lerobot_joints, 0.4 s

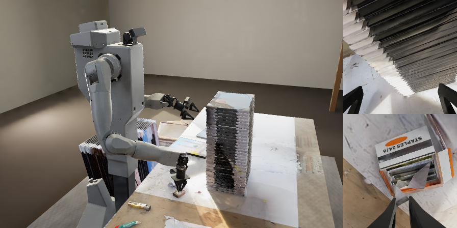R joints -20 -25 54 73 63 9 72, 465 -123 51, -4 -8 -100, 65 76 -8, 16. L joints -30 16 -1 -133 -6 36 0, 443 258 419, 93 2 -38, -12 -93 -34, 89. Camera 984 -1643 1142, -33 88 -34, 94 35 0
{"right_j1.pos": -19.5, "right_j2.pos": -25.0, "right_j3.pos": 53.8, "right_j4.pos": 72.7, "right_j5.pos": 62.6, "right_j6.pos": 9.1, "right_j7.pos": 72.1, "right_grip.pos": 17, "left_j1.pos": -29.9, "left_j2.pos": 16.5, "left_j3.pos": -0.5, "left_j4.pos": -132.8, "left_j5.pos": -6.1, "left_j6.pos": 35.5, "left_j7.pos": 0.0, "left_grip.pos": 99}

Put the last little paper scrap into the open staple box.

{"right_j1.pos": -19.0, "right_j2.pos": -23.9, "right_j3.pos": 53.6, "right_j4.pos": 71.4, "right_j5.pos": 62.5, "right_j6.pos": 7.5, "right_j7.pos": 71.2, "right_grip.pos": 16, "left_j1.pos": -29.9, "left_j2.pos": 16.5, "left_j3.pos": -0.5, "left_j4.pos": -132.8, "left_j5.pos": -6.1, "left_j6.pos": 35.5, "left_j7.pos": 0.0, "left_grip.pos": 99}
